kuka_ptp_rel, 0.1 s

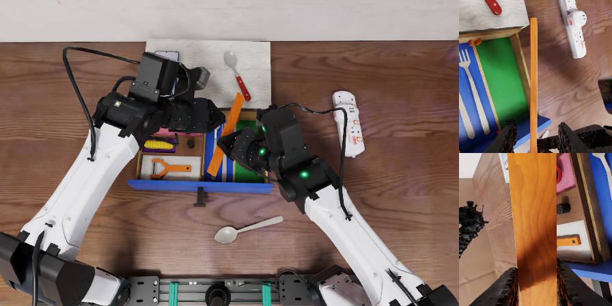R joints 26 78 57 -20 -26 62, 319 -22 212, 43 67 -60, -22 -57 -79, 25. L joints -24 99 92 -50 33 -22, 367 2 247, 24 -66 -71, -28 -75 60, 28. Camera 75 -21 866, 32 -1 -95, -1 -100 1

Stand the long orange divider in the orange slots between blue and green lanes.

R: GRIP(0.0)
L: GRIP(28.6)
